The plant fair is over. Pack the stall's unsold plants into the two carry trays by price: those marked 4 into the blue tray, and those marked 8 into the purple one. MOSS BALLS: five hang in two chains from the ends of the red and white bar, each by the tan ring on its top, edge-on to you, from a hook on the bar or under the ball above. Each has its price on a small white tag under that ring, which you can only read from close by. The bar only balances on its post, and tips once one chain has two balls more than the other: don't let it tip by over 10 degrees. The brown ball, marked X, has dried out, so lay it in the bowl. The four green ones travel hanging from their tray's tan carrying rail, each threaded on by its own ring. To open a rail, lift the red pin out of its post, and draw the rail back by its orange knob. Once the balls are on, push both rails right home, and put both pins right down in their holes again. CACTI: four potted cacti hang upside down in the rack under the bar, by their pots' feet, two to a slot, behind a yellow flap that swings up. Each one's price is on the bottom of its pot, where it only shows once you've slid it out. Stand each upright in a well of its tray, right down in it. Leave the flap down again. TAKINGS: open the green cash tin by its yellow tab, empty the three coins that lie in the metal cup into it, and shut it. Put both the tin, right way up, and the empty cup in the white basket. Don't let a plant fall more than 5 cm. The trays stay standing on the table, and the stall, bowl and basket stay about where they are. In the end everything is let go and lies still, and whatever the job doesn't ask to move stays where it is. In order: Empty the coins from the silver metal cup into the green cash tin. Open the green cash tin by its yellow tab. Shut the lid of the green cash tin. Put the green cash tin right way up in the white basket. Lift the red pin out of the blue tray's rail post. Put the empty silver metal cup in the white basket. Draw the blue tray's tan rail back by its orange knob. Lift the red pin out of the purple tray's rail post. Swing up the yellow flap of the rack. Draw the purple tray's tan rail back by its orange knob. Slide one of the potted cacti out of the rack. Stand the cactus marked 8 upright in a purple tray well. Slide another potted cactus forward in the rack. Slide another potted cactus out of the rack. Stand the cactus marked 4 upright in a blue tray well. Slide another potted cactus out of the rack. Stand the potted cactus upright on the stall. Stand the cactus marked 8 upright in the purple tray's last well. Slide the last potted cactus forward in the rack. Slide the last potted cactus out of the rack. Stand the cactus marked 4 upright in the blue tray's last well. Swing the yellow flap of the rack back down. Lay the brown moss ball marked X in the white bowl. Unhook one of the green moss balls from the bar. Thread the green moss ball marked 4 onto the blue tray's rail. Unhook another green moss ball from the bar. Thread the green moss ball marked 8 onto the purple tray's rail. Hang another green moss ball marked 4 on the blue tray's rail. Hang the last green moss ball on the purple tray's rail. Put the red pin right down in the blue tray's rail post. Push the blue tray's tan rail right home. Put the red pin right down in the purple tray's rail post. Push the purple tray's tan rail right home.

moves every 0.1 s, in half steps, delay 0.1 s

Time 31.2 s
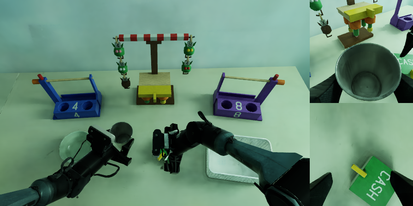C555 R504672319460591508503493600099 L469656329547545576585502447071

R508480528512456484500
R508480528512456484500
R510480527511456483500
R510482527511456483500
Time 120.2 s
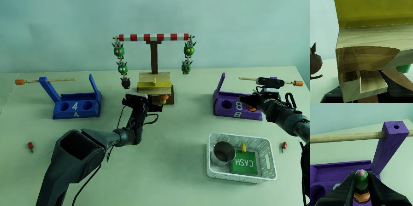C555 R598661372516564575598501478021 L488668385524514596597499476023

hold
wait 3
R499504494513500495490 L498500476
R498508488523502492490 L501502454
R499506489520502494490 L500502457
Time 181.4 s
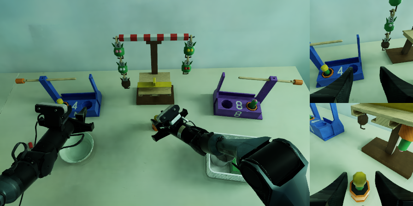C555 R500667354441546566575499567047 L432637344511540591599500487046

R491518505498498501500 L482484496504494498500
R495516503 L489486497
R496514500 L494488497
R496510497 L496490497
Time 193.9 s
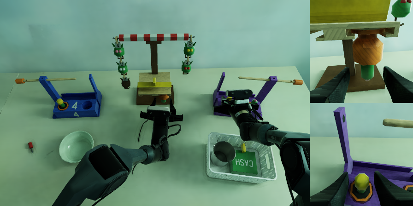C555 R573666374500547588600498501043 L504667373511507599599499489058

L501496502
L501496502
L501496502
L501494502
L501496502
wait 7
R498482476 L491498475498502496486
R498464454 L483494450495504496486
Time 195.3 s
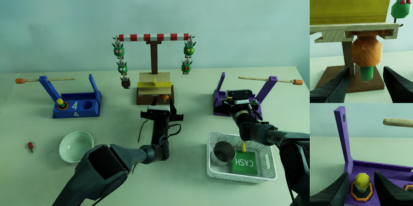C555 R573666373500547588600498501043 L504667373511507599599499489054

R498448437 L479492432494506494494
R500456453 L486492444497506495500
R470470466503492501514 L477484460496510488500
R442480472504484500514 L466478470491512482500
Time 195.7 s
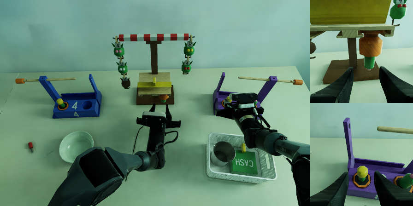C555 R572659365500546589600498501047 L501666364513511599599496487044

R422482473507480501507 L459474474489516479500
R416482483513478502500 L455478479486514478500
R412484492515476503500 L455482479483514477500
R410486498516476505500 L456484478483512477500
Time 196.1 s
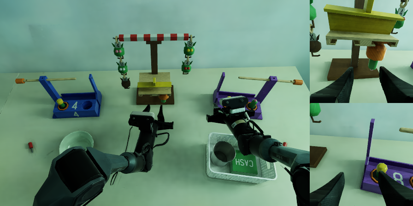C555 R560657361490544589599498512057 L496660360522514597597483481044

R432492500511482503500 L468492483487510484500
R432500500509482504500 L468492483487508484500
R424502498509480504500 L464490479485508481500
R413500499513478507500 L456486476483508477500
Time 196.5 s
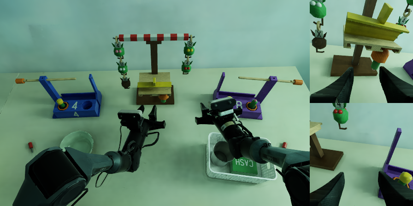C555 R548656361480538590597498523057 L490657357528519594593471478044

R429498499512482505500 L466492482486508482500
R430496501512482505500 L466492482486506482500
R422494503513480507500 L463490477485506481500
R412494504514478509500 L455486474484506479500
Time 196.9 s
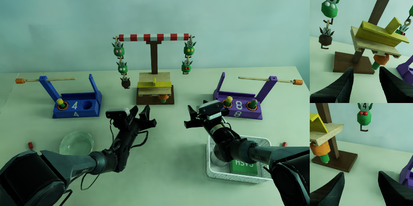C555 R536657360470533590595499532057 L484653354533522592588458478044

R429492504513482507500 L465492480487504484500
R428492502514482509500 L464492479486502482500
R420492502515482510500 L457490475485502481500
R411492502516480512500 L450486470483502477500
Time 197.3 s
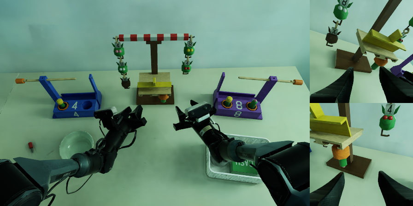C555 R524657360460526588591500542057 L478649351537524590582447481044

R428492502512482510500 L461492478486502482500
R461492503508490507500 L456488473485500481500
R481492503505496504500 L446484470484498479500
R491492505 L442480468483496477500
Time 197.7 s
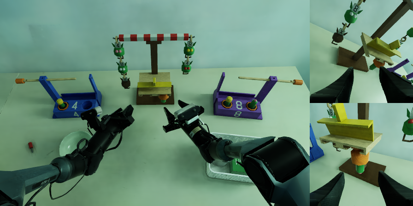C555 R514657360452520586587501549057 L471645348539525588575435485044

R494494506 L447484469486496478500
R496494505 L456490473489496483500
R496494505 L463496477489496488500
R495496503 L469500480491498491500
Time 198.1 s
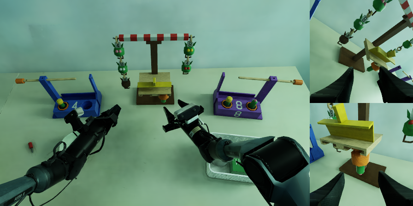C555 R514657360452519586587501549057 L462640344539525588566425492044

R496498502 L475502484492498493500
L481504485493498495500
L482504487494498497500
L482506487494498497500
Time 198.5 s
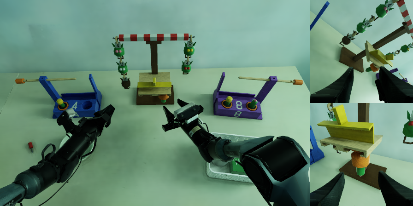C555 R514656361452518586587501549057 L459638342539526588562422495044

L483506489494498497500
L484506488494498497500
L488510490
L494512492
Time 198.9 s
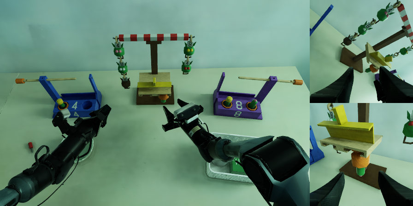C555 R514656361452518586587501549057 L456636341538526589560420497044

L494514494
L495514496
L497512495
L497512495
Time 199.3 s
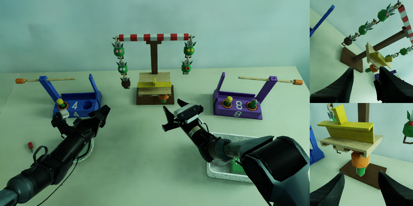C555 R514656361452518586587501549057 L456636340538526589560420498044

L498510496
L499506498
hold
hold
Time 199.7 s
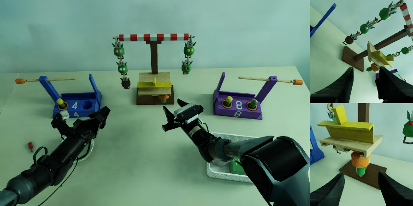C555 R514656361452518586587501549057 L456638340538527588560420498044

hold
R489500517
R479502534
R475504543
R478510539
R483512532
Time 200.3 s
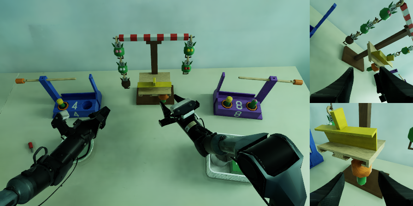C555 R510655366451516586587501549057 L456638340538527588560420498044

R492512518
R494512514
R494510514
R493510517
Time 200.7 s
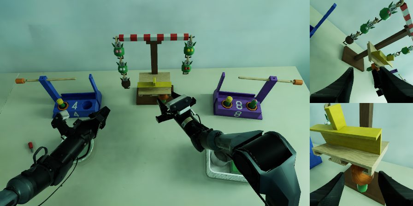C555 R508656370451516586587501550057 L456638340538527588560420498044

R495510516
R495510516
R494510514
R497510511
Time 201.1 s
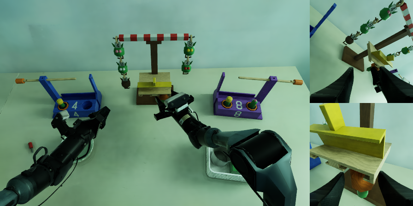C555 R506656372451516585587501550057 L456638340538527588560420498044

R499510507
R502508504
R504508503
R505508502
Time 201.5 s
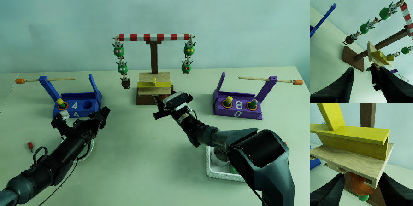C555 R505657373451516585587501550057 L456638340538527588560420498044

R505508502496502500475
R504506500497502499475
R503504501497502499488
R503504501497502499491
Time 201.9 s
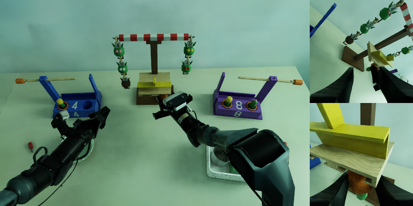C555 R505657373451517585587501550042 L456638340538527588560420498044

R503504501497502499491
R502504499499500498491
hold
hold
